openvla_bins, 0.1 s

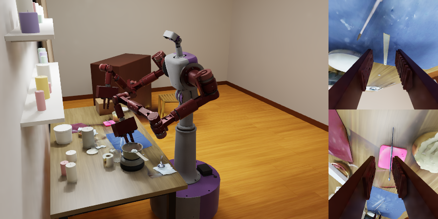R -444 -16 2227, -11 99 12, 79 2 61, 21. L -211 218 1857, 34 94 4, 65 -26 71, 30. Base. Head 0 57. Camera 873, 0 -94 -34

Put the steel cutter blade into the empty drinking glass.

128 128 128 128 128 128 60 128 129 128 128 129 128 57 128 128 128 128 128
